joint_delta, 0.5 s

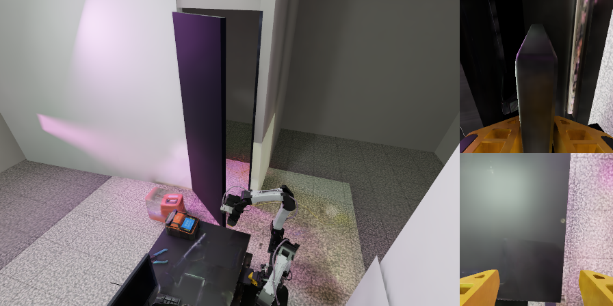R joints 13 79 67 -57 4 9, 301 -170 296, 35 3 -93, 6 -100 0, 57. L joints -105 153 56 -47 -68 -53, 107 23 46, 98 5 -21, -21 4 -98, 19. Camera -4 747 1519, 26 -77 -58, -95 -32 0

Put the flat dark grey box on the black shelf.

R500500500500500500501 L515519512516456501481
